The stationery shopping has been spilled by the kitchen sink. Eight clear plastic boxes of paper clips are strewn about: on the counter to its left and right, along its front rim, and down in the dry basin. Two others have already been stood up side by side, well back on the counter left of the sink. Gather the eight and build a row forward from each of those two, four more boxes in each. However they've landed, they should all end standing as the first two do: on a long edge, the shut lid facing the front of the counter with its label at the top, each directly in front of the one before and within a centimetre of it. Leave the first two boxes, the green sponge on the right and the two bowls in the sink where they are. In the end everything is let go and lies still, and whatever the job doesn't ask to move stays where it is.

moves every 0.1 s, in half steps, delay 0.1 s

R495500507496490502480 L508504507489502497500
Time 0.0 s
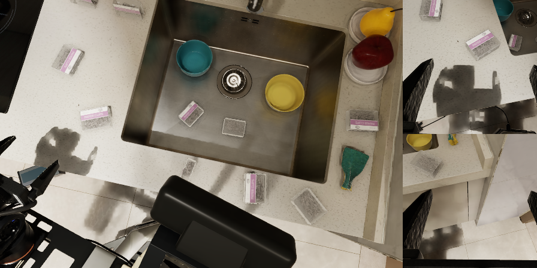C581 R573637189540548578589498455095 L424639264538549578590497457094

R492502515495482503480 L515506517480504492500
R483504529493470508490 L533518530470504493500
R478506536491466509500 L552528536463506494500
R467510544489462510500 L555540537462502501500
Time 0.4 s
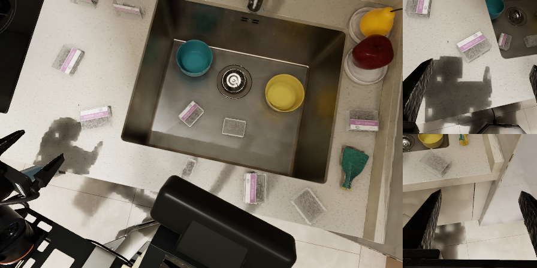C581 R570636194525550583595501470076 L429640269543556571589484458094

R462512549488462508500 L562548533463502503500
R459514551488464506500 L563548531467496506500
R451514553488462506500 L572550521469500505500
R453516549488468502500 L576546517471500506500
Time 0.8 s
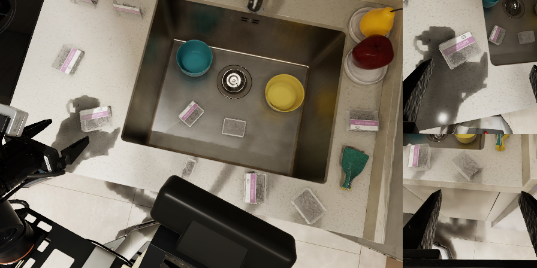C581 R563637204503554584600504494076 L441646275543568560590474464094

R452518547489470501500 L568544519475494508500
R446516548489470501500 L573540519479494507500
R447516545490474498500 L573540519481492507500
R444514545492476497500 L571540520481490507500
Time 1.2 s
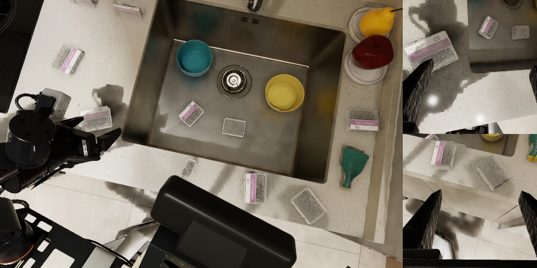C581 R554638213487558581599505512076 L453652280538576552592471475094

R443514543492476497500 L570542518481490507500
R443514543494478497500 L566544520482490509500
R446514544494480497500 L566546518485490510500
R443514543494480497500 L562552520484488508500
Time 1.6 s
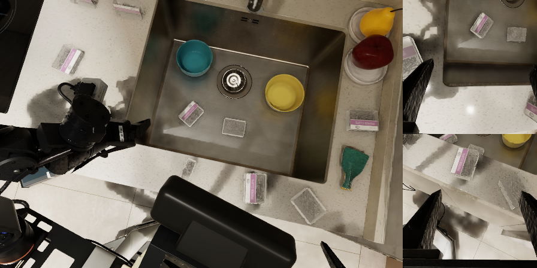C581 R544640222477560577597505525076 L466657284532583547595471487094

R443512543495482496500 L559556519484488508500
R442512541497482495500 L554562522484488508500
R444514540497482495500 L548566523483488506500
R444514540497484495500 L541572524483488506500
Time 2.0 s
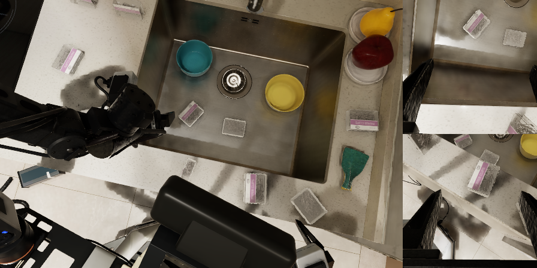C581 R535641229471561573594503535076 L476665287527587541596472497094

R442514541498484496500 L537574524483488506500
R440514540496482497500 L533576526483488506500
R441514539495480496500 L531578525483488506500
R441516539497480495500 L526580525480488506500
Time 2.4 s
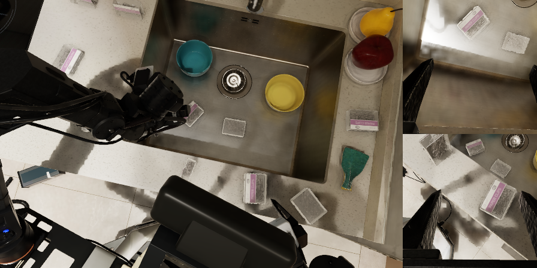C581 R523642238463563569589502546076 L484678292521592532596474509094

R441516539497480495500 L524580524479486507500
R444520536495476496500 L521582527477484507500
R448518534494476497500 L520582526476486506500
R455518530495478494500 L515578524474486507500
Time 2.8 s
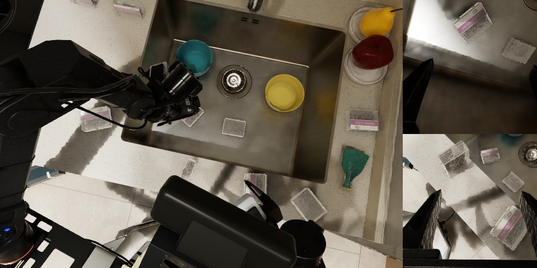C581 R512644245454564561580501560076 L490691297517597519595479522094

R460516527495478494500 L510572520474484507500
R468514521495478496500 L509562518476484506500
R475514522495478496500 L507556514476484506500
R480514517495480496500 L504548512478484505500
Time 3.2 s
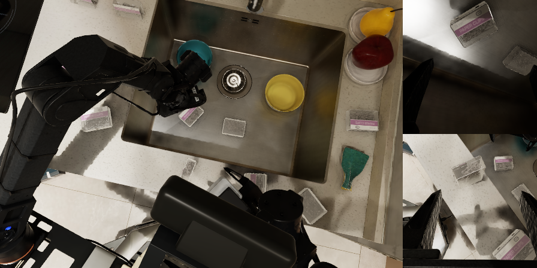C581 R505645249446567552570501572076 L492700300513599504593486535094

R483512515495482496500 L501544511481486503500
R486512512497482495500 L499538507481486503500
R487510514497482495500 L499534507483486502500
R493510508498490496500 L498524505489490501500
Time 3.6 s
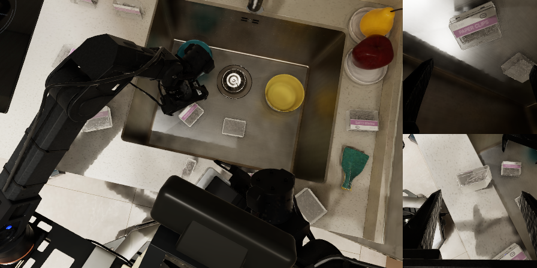C581 R502646251442569544561500579076 L493705301513599493589491544094

R493510508498490496500 L497522504489492501500
R492512506498486496500 L499520503487490500500
R493510508498486496500 L499520507489488501500
R492512506498486496500 L498522505488488502500
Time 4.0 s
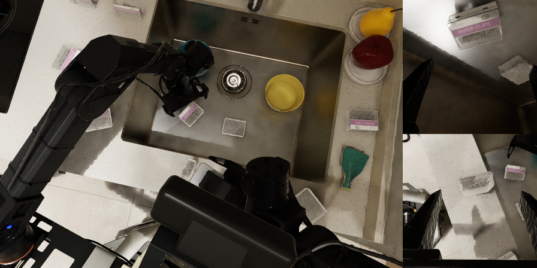C581 R500647253440570538553500585076 L493708302514598485586496551094

R490512507496484497500 L499524503485488501500
R492512506496488497500 L498522505488492499500
R498510505498494496500 L495518503494496501500
R500508500 L496512502
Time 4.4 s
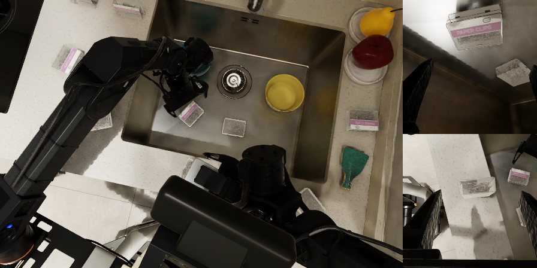C581 R499648254438571532546500589076 L494710302515597479583500556094

R502506499 L498508501
R502506499 L499506503
R500506500 L499506503
R500504500 L499504503
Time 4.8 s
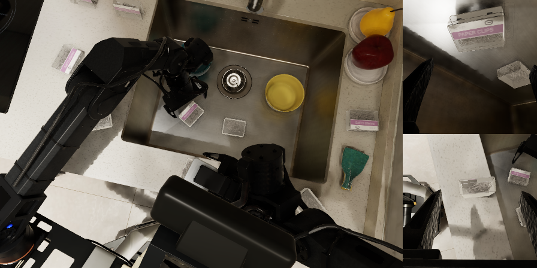C581 R499649253438571532546500589076 L494711302515597478583500556094

hold
hold
hold
R495520503500494500500 L499520498493498495500
R490538507500486500500 L500540496488496490500
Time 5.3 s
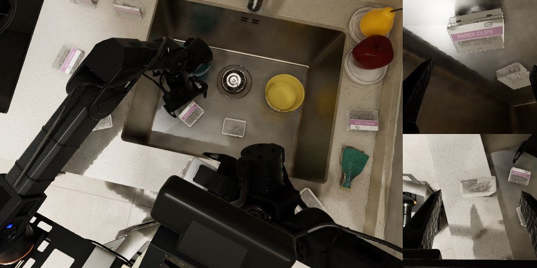C581 R499649254438571531545500590076 L494711302516596478583500556094

R486556507497488499500 L495560494487498493500
R482560509497492499500 L496568488491500496500
R482552505 L501560488
R487540505 L501550488
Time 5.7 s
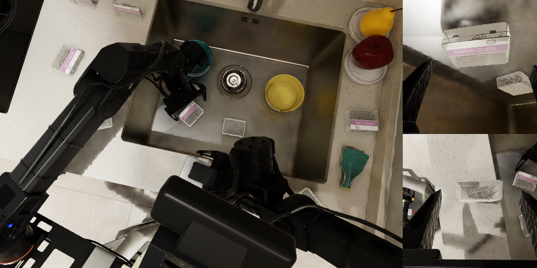C581 R495659255436572526538500593076 L494722301521593471581500558094

R490526503 L503534494
R492520502 L504524495
R496510500500498500461 L503512496500500500460
R497504499500498500461 L502506499500500500460
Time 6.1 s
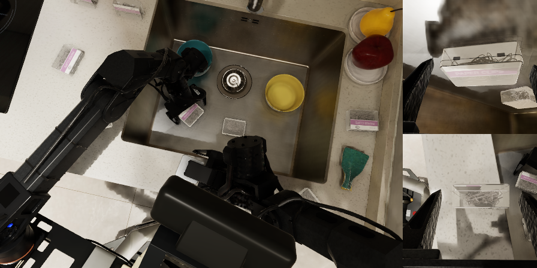C581 R494663256435572526537500593062 L494726300520593470581501558081

R499500503500500500475 L503500501502502499474
R500500500500500500489 L503500501502502499485
R500500500500500500489 L502500499500500500485
R500500500500502500489 L503500501502500499485
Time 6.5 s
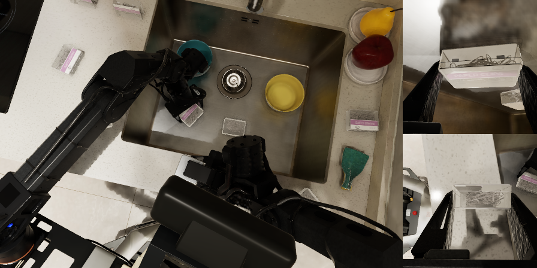C581 R494663256435572526537500593049 L494726300520593471581501558071

R502488499 L500490500
R504476498 L502478504
R508456498 L500456504
R511440499 L500436509
R510424502 L501420511
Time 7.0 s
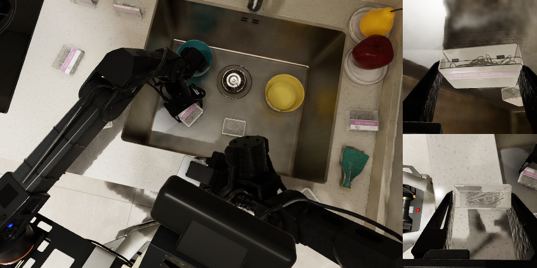C581 R496660255436573524537501593049 L493723300520593471581501558071

R510420502 L502416512
R505446502 L505440509
R500472504 L505468506
R498492501 L502488499
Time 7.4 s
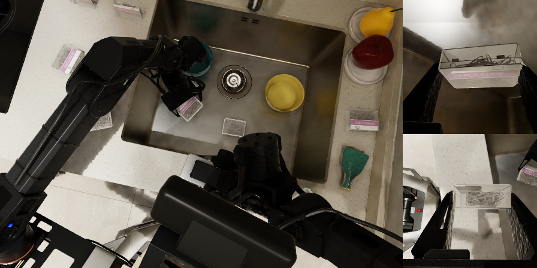C581 R497649255436572526537500593049 L494712302522594472581499558071

R497496499 L498496496
R497496499 L501496497
R497496499 L502494499
L500496500
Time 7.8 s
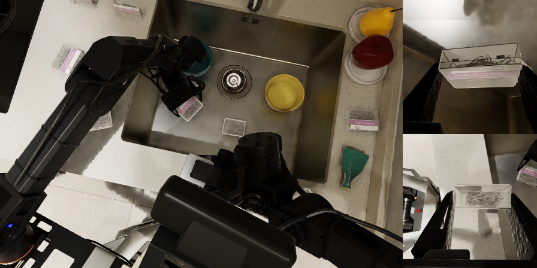C581 R497649255436572526537500593049 L493712302521593471581500558071

hold
hold
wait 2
L499490503506506503490
L498480505514512509490
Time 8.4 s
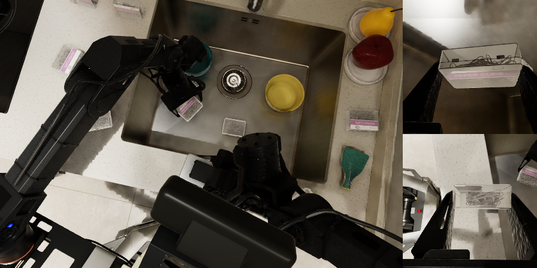C581 R497649255436572526537500593049 L493711302519594473582500558071

L501454511523518510490
L499434516529522512490
L495410525530522509490
L492396533531522509490
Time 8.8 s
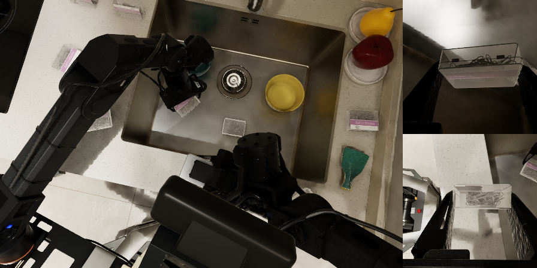C581 R497649255436572526537500593049 L491702305506599488589500545071

L483390538533520508490
L482388539535520507490
L475392542535518507490
L472396546536518504490
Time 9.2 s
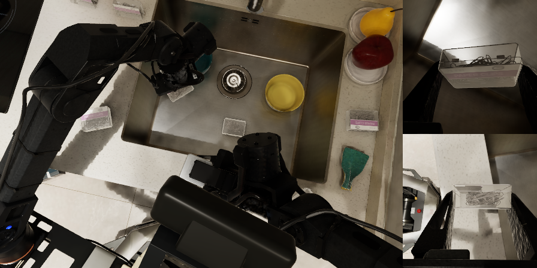C581 R497649255436572526537500593049 L486683312497599511595499532071

L465410545533516503490
L462420544531514504490
L458434544530512505490
L453442544528512506490
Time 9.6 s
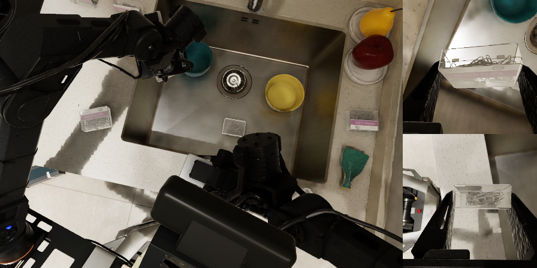C581 R497649255436572526537500593049 L479670320495595532598498519071

L450452544528512506490
L448456543530512505490
L445466542530514507490
L444472540533514508490
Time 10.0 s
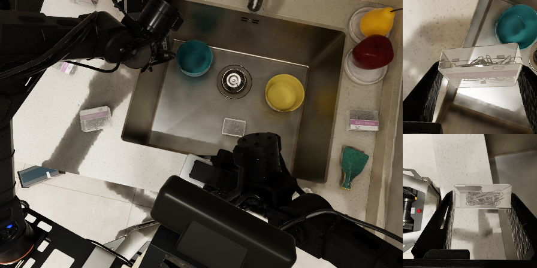C581 R497649255436572526537500593049 L469663328495586550600501508071

L452482534533514508490
L459490526530514507490
L467496519530514505490
L471500517527514504490
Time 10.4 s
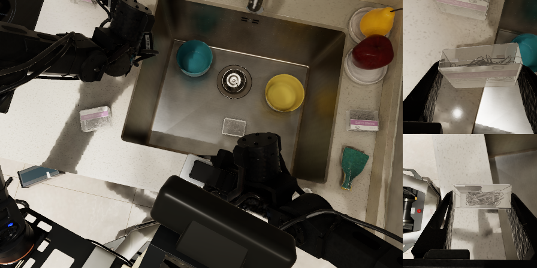C581 R497649255436572526537500593049 L462660335498573569600505497070

L475504513527514504490
L477506512528514506490
L481512507526514507490
L482520505522512507490
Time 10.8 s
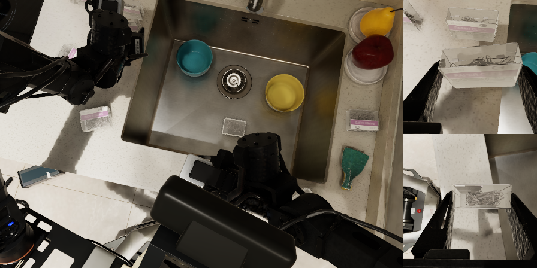C581 R497649255436572526537500593049 L458659338503558581599509489070

L488520502512508505490
L488520502510506506490
L489514506516510505490
L491516505513508504490
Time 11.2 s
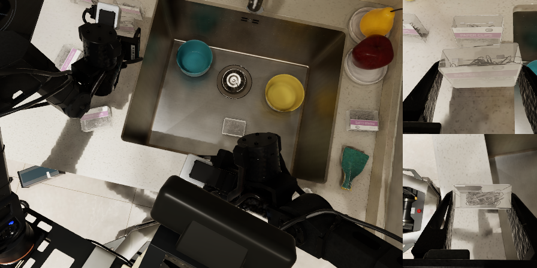C581 R497649255436572526537500593049 L456660339508546588598514484070

L488522504512508505490
L489520506516512505490
L488520502512508505490
L492522497
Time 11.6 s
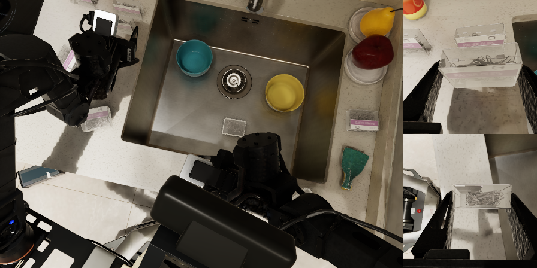C581 R497649255436572526537500593049 L454661340512537592596519480070

L499514498
L500506500
hold
hold
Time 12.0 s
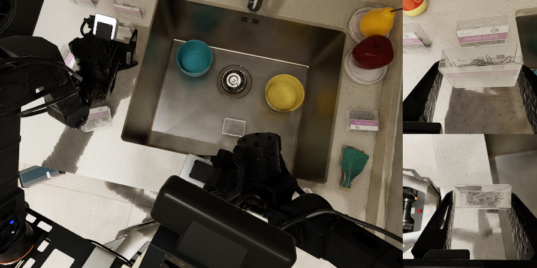C581 R497649255436572526537500593049 L454662340512537592596519480070

L500504500
hold
hold
hold
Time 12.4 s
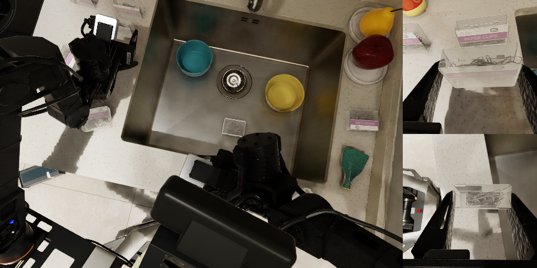C581 R497649255436572526537500593049 L454663340512537592596520479070

hold
L503502519
L508502537
L509508543
L509512543
L507522530
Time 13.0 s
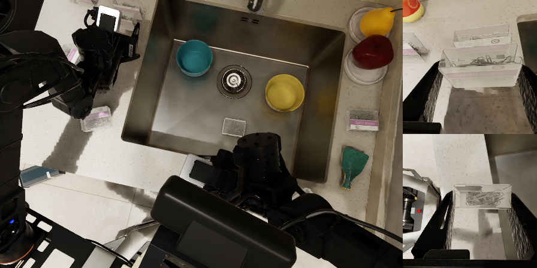C581 R497649255436572526537500593049 L456664347512537592596520479070

L504526521
L503526514
L501520511
L501512506
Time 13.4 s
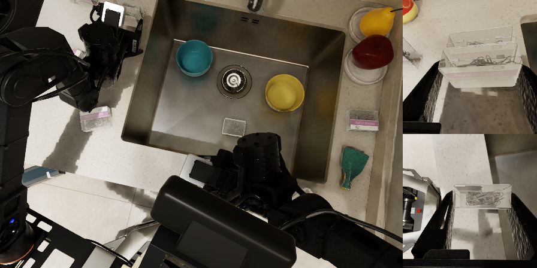C581 R497649255436572526537500593049 L456667350512537592596520479070

L502506504
L502502504499500498518
L502500504499500498518
L501498502500500500513
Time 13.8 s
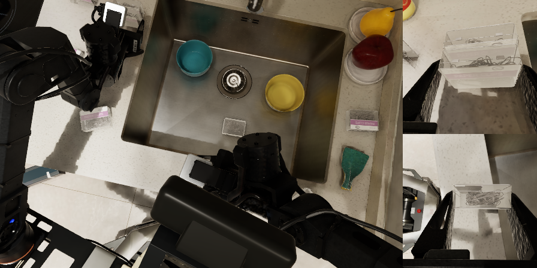C581 R497649255436572526537500593049 L456669350512537592596520479085

hold
hold
hold
hold
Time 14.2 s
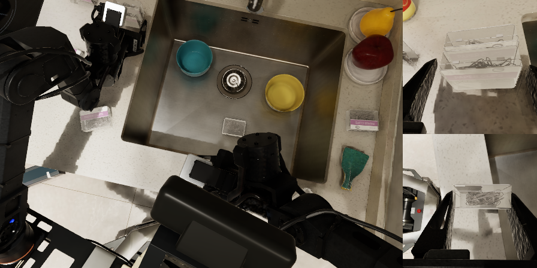C581 R497649255436572526537500593049 L456669350512538592596520479087

L498492488
L495484473
L490468455
L491452444
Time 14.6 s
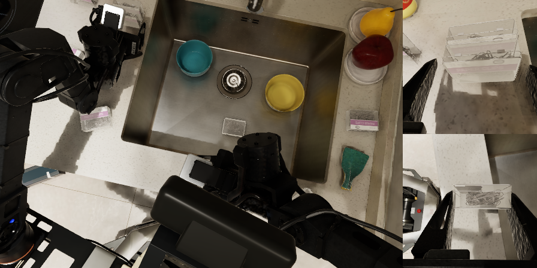C581 R497649255436572526537500593049 L455668347512538591596520479087

L490438442
L490430442
L493448465
L498470488
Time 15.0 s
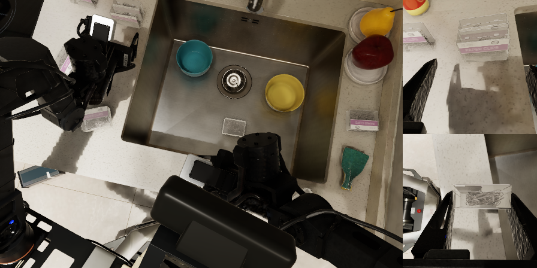C581 R497649255436572526537500593049 L453658336512538591596520479087

L499488498
hold
hold
R497502508496500505490 L502494490500510504500
R493504517493502508490 L504490487500518509500
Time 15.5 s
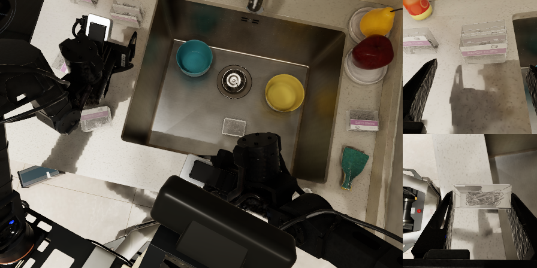C581 R497648255435572525537501593049 L453657336513538591595520478087

R491506530489504510490 L507482478502526512500
R493510535485506510490 L508478471503530514500
R492510538485506510490 L510476463503532514500
R491510539485506510490 L511476461503534514500
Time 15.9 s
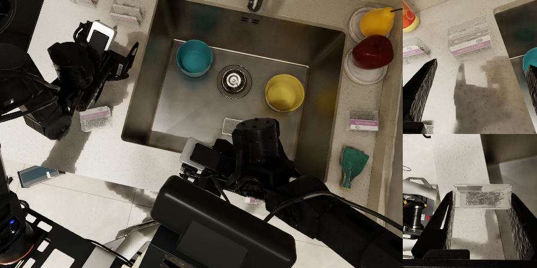C581 R495648260430569522539511592049 L456655331527540587586529459087

R492510536487504509490 L513476460505534513500
R492510533487504509490 L512478458505532513500
R494510528487504509490 L514482457505532513500
R496510527488504508490 L516484456507534514500
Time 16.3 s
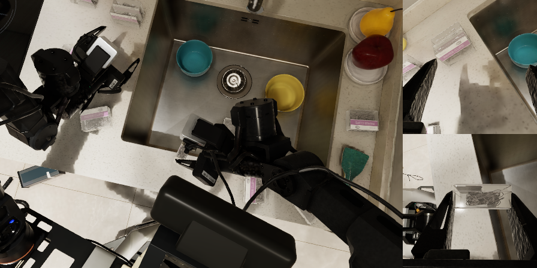C581 R492649267426565517540523589049 L460651321546542578568540439087

R497510524488504508490 L515486454506534512500
R496508522490506507490 L515488454506534512500
R497508520490506507490 L516490453506534512500
R498506517491504509490 L517490451507534510500
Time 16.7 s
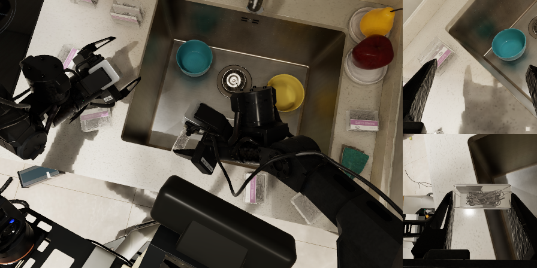C581 R491650270422561514541532585049 L463649312561543567546550426087

R499508516491504509490 L518492448507534510500
R498508514490506507490 L518494448507534510500
R499506512490504507490 L518494448509536509500
R499504512492504506490 L518494448509536509500
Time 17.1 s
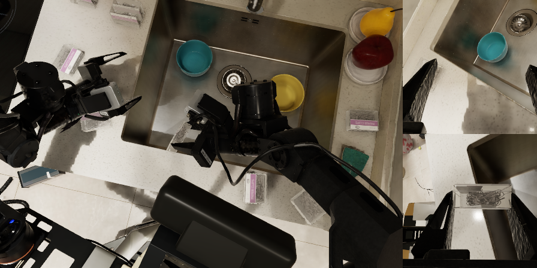C581 R490650273419558513541540582049 L467648302572544553522558421087

R501506515492504506490 L517498451508534507500
R500506513493504508490 L517496455510534506500
R499508512492504506490 L513498460512536505500
R499506512492504506490 L512498462512536505500
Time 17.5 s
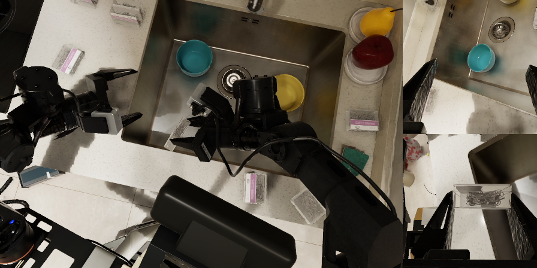C581 R489651275417554512541546579049 L471648292582545536498564423087

R499504512493504508490 L509500470513532504500
R500506513492504506490 L510498477515532503500
R502506512492504506490 L508500480514532502500
R499504512494504505490 L507498483516532501500
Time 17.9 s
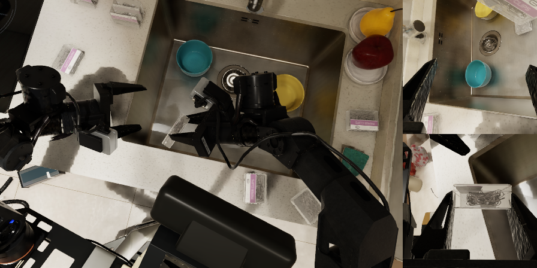C581 R489651277414551511540552576049 L473649286587545519478571433087

R501506506 L506500486516530501500
R502504504 L505500488513526500500
R504502503 L504500495509514500500
L504500495509514500500
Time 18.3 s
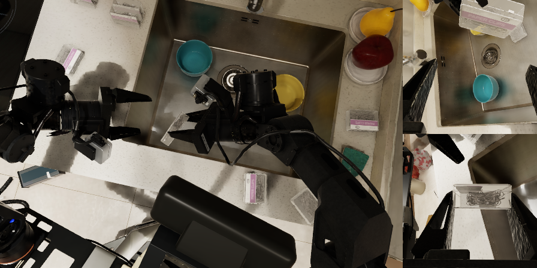C581 R488651278414550511541553574049 L474649283590544508467577446087

L505500488511522499500
L504500491508518498500
L503502494508516498500
L504502491510520497500
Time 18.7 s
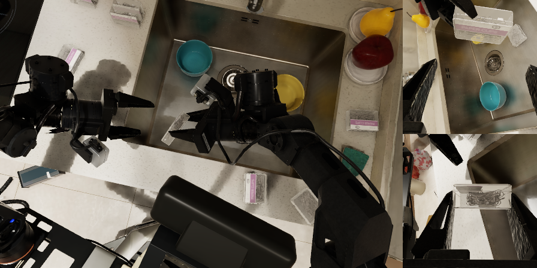C581 R489651278414550511541553574049 L474648280591542499461582458087

L503502496505512497500
L501504502
L499504503
hold
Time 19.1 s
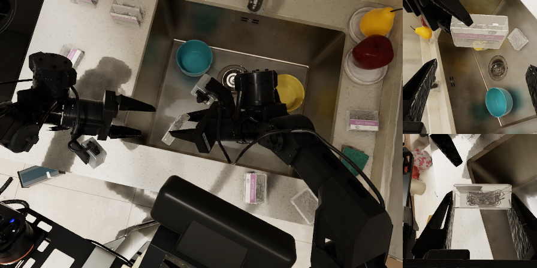C581 R489651278414550511541553574049 L475649279591541495460583462087

hold
hold
hold
hold
hold
